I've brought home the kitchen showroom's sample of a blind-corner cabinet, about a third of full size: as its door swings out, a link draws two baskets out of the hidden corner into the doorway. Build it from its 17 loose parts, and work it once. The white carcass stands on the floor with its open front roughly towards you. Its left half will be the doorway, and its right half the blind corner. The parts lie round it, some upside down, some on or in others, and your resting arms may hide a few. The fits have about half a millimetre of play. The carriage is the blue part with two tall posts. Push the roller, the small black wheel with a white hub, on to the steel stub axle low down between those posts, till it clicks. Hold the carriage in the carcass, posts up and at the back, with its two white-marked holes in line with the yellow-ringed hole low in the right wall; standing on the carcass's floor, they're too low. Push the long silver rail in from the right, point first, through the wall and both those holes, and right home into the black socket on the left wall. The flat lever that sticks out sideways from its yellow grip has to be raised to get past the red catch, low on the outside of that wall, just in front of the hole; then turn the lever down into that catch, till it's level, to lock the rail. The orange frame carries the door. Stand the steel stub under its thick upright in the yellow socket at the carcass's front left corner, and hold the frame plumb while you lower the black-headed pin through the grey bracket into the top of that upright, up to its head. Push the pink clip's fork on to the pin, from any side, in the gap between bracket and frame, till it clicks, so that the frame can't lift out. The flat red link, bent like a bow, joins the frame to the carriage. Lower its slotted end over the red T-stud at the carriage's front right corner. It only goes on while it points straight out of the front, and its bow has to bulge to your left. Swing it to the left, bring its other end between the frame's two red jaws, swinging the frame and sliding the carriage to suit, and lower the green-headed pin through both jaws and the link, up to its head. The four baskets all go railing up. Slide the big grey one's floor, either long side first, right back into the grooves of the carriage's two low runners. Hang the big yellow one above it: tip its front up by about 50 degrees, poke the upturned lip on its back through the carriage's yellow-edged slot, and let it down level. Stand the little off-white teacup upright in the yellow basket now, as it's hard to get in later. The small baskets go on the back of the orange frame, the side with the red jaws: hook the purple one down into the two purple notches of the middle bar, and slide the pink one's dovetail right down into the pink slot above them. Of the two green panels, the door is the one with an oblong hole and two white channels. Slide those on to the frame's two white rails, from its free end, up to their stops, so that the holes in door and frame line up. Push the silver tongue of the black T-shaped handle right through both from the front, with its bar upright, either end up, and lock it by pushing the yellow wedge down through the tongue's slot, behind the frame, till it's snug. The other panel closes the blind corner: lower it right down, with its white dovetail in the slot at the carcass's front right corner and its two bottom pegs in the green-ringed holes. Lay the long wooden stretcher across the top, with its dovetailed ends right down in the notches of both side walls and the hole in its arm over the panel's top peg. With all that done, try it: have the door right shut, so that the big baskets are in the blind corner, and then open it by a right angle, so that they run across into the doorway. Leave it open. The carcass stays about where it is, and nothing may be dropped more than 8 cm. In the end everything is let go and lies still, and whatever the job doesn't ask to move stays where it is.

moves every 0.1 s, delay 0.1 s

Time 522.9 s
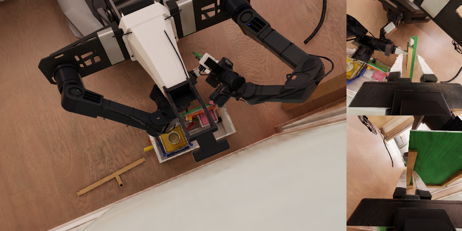C581 R534815350579487559519412456014 L534785341462574555562476575031

L501501501500500500476
L501500501501500500486
L500501500501500499491
L501501500500500499491
L501501500500500500491
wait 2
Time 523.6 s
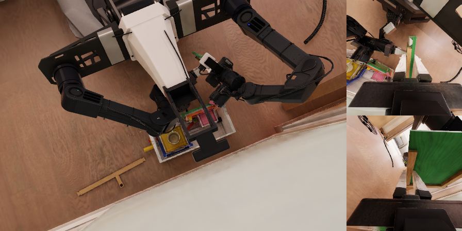C581 R534815350579487560519412456014 L534786342462574556562476574016

hold
hold
R501500499500500500514
R501501499
R500501499500500500516
R499504498499500501506 L499498500
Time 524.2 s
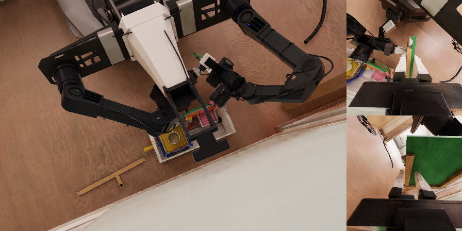C581 R534814350579486560518412455028 L534786341462574556562476575016

R499504498 L499498500
R500502499
hold
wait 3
R488503491
R476505482
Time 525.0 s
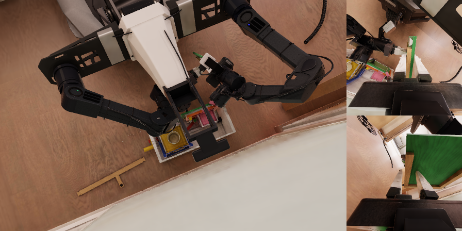C581 R534814350579486560518412456031 L534786342462574556562475574016

R474507478
R481506472501502506500
R485504467503502511500
R491501473503502509500
R494500471503503511500
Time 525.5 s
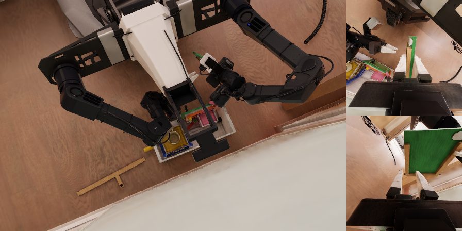C581 R524817339580491559525415453031 L534786342462574556562475574016

R494501467504504516500
R493500462505505518500
R493499459505506517500
R491498461505507517500
R490499462505508517500
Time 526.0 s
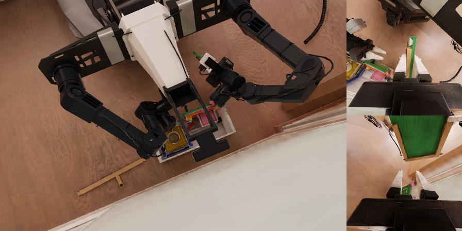C581 R520818323584511553545432443031 L534786342462574556562475574016

R489498463505508516500
R489498463505509516500
R488498464505510516500
R487498466505510515500
R485498467505510515500
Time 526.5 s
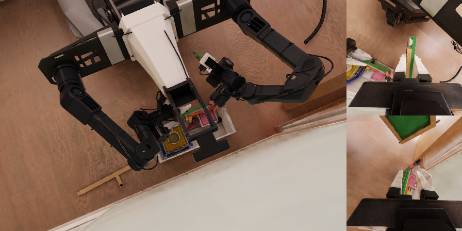C581 R515818308585529543552450431031 L534786342462574556562475574016

R485498467505511515500
R484498468505512514500
R483498468505512514500
R482499469505512514500
R482498468505512514500
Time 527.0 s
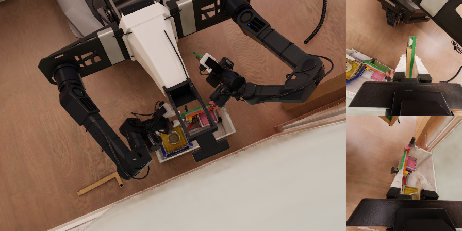C581 R507819294582547531548471417031 L534786342462574556562475574016

R481498469505513514500
R481498469504514513500
R480499470504514512500
R478500470505514512500
R476501470505514512500
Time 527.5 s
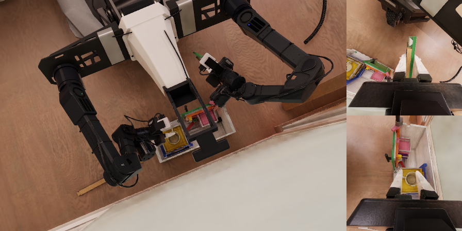C581 R498819281575564519532490406031 L534786342462574556562475574016

R476501470504515512500
R475502471504516512500
R475502473504516511500
R473504473504516510500
R472505474503516510500
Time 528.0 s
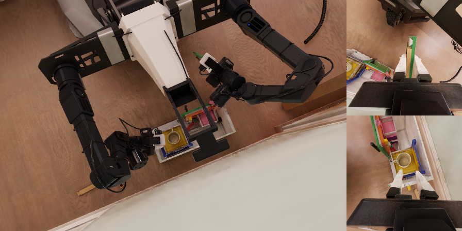C581 R486821268564577507507503400031 L534786342462574556562475574016

R472508474503516510500
R472509475503517509500
R474513477503516508500
R478513481502514507500
R482513485502511506500
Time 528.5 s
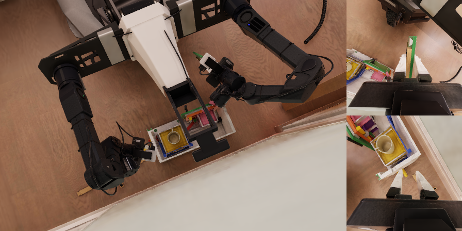C581 R473825257552585496479509403031 L534786342462574556562475574016

R485512490502509504500
R487511492502507504500
R489510494501506503500
R492508495501505502500
R493507497501504502500
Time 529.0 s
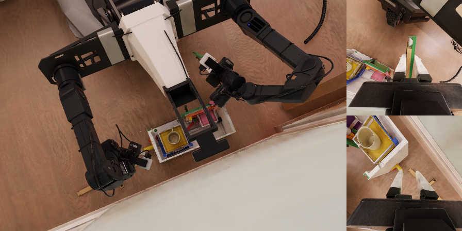C581 R467829252546589492466509406031 L534786342462574556562475574016

R494506497501504502500
R495506497501504502500
R495506497501503502500
R495506497501503501500
R496505498
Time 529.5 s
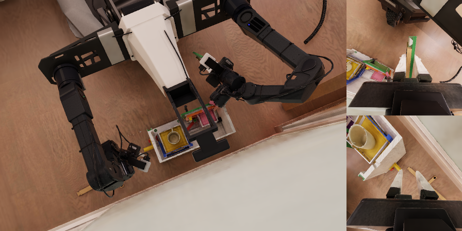C581 R465831250543590490460509409031 L534786342462574556562475574016

R497503500
hold
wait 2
R489510493501507503500 L500501500
R478519487502514505500 L499501499
R480518489501511505500 L499500498
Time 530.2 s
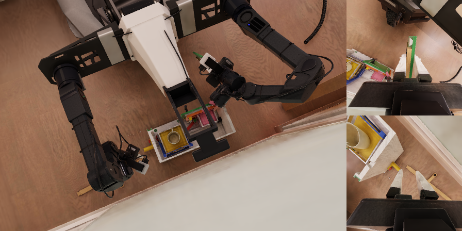C581 R461835247539591488451509413031 L534786341462574556562475574016

R479519490501511505500
R477521487502514505500
R479519488501511505500
R478520489501511505500
R475522489502514505500
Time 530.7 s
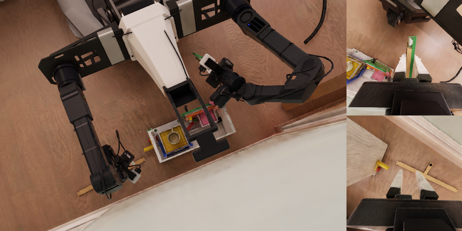C581 R452842242531593483436507423031 L534786341462574556562476575016

R477520490501511504500
R478521490501511504500
R476524488501513504500
R477523489501512504500
R478525490501511504500
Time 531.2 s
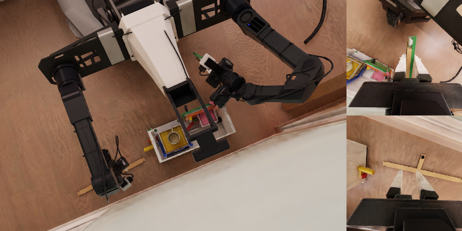C581 R441853236521595478419504441031 L534786341462574556562476575016

R479528488501512504500
R477531486501512505500
R485520492501507503500
R493509498
R499502501
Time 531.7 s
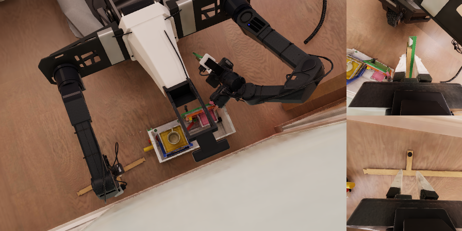C581 R434862231513596477412500453031 L534786341462574556562476575016

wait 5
L502507488503494498490
L503515475506489496490
L504517472505489495490
L496518474506490495490
L489519475507490494490
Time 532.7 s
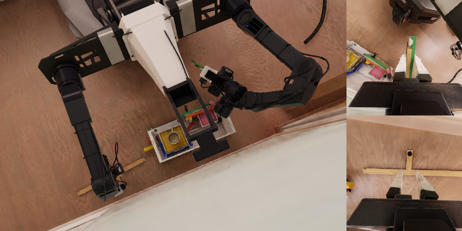C581 R434862231513596477412500453031 L534790333458572556552469580016

L487520477506491494490
L481520483505492494490
L475520487506492493490
L469522487505493493490
L479516492503496496490
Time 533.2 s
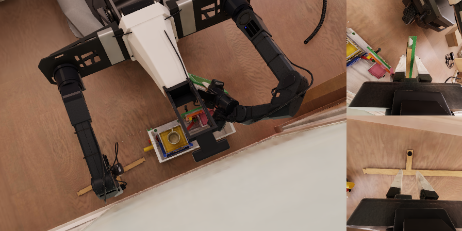C581 R434862231513596477412500453031 L526800322456571555532455583016

L477515496502497496490
L474518495503495494490
L467523493502494494490
L476517497502497496490
L477517499502497496490
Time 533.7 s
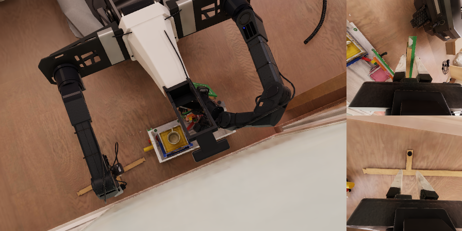C581 R434862231513596477412500453031 L515807319457573554521450584016

L475521497502495494490
L469525494502494494490
L477518499502497496490
L476517499501497496490
L472519497500495494490
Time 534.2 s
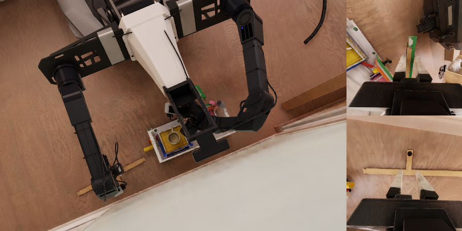C581 R434862231513596477412500453031 L505816317459574553510446583016

L466522494500494493490
L475515500501497496490
L473509500499497495490
L468506496496495492490
L462504492494494493490
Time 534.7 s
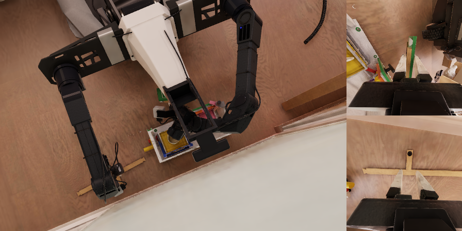C581 R434862231513596477412500453031 L494823314463579549495446584016

L462501491491493494490
L465500488488491493490
L472496483485491494490
L480494479484491496490
L489496477483492496490
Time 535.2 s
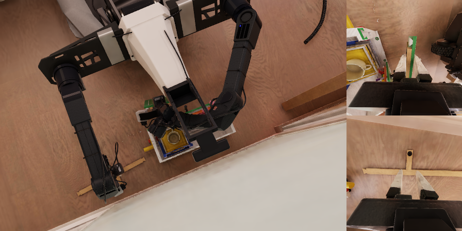C581 R434862231513596477412500453031 L479824305468592524475467591016

L495499478483493496490
L499501481482493496490
L501503485482493496490
L505499486488496497490
L507495486494498498490
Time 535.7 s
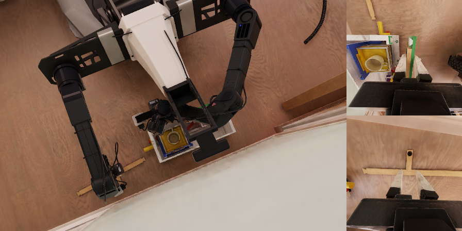C581 R434862231513596477412500453031 L478826297474597498465493593016

L507493483496498499490
L507493483497497500490
L506495485498498500490
L506496486498498499490
L505496488498498499490
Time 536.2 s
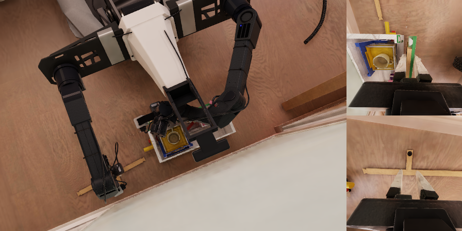C581 R434862231513596477412500453031 L480824292475597493463497593016

L505497489
L506497489498499499490
L506497489
L505497492
L504497492
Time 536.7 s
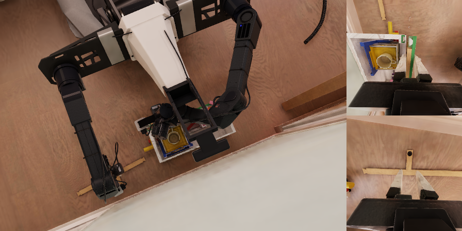C581 R434862231513596477412500453031 L481824291475597493463498593016

L504497492
L504497492
L504497492
L504497492
L503497493
L503498493
L503498493
L503498494
L502498494
L502498495
L503500492498499499490
L504502490497499498490
L504502488497499498490
L504502487496498499490
L503502488497499499490
L502504490497498500490
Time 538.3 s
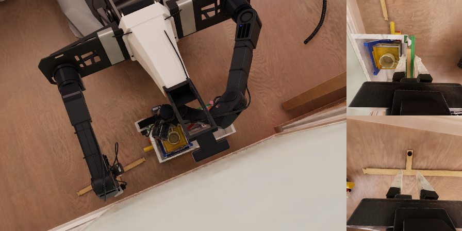C581 R434862231513596477412500453031 L482824289477597491464500593017

L502505491
L502504493
L502503494
L501502497500498500491
L500501497500498500491
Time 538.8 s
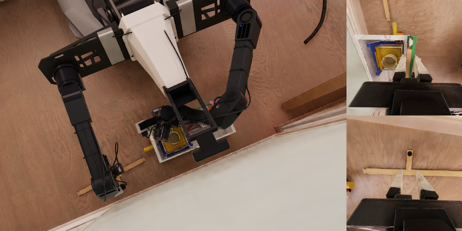C581 R434862231513596477412500453031 L483825287477597489465502593016

L500501497500497500491
L500502498
L500501498
L500501498
L500501498
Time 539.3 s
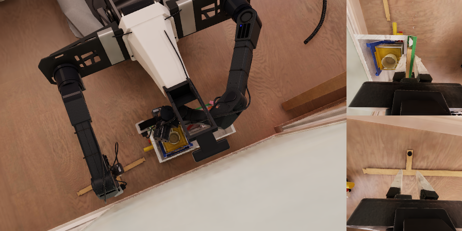C581 R434862231513596477412500453031 L482825287477597489464502593016

L500501498
L500501498
L500500498
L500500498
L501500498
L499494498
L498489499500500502490
L498490499
L500492498
